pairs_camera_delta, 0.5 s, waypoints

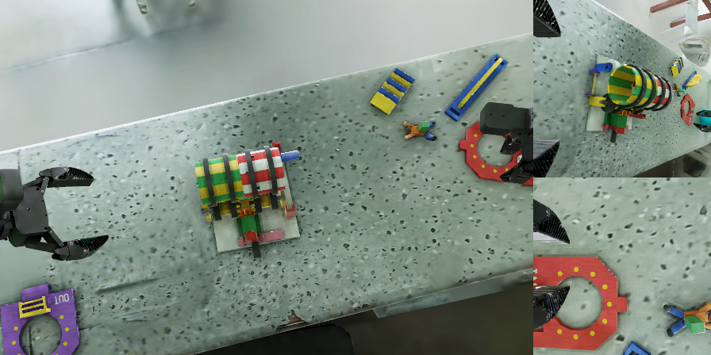R 490 -27 1007, 0 31 95, 16 -94 31, 47. L -285 56 875, 75 -5 66, 34 88 -32, 105. Camera 1018, 0 -31 -95

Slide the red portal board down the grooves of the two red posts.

R: position x=+0 y=+0 z=+0 grip=-2 | L: position x=-67 y=+11 z=-48 rotation rx=-4.6 ry=-17.2 rz=+1.8 grip=+1
